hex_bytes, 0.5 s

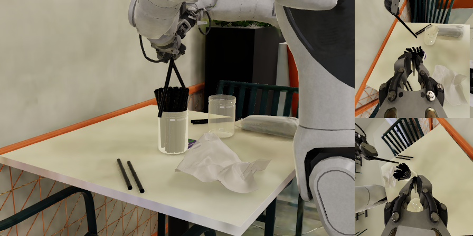R -39 137 1411, -51 58 -63, -55 34 76, 8. L -13 138 1178, 16 46 87, 95 17 -26, 8. Camera 447, 0 26 96, 100 0 0

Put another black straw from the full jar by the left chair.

5DD98E61F6545E285AFDD66364C7F088957E67DFE4
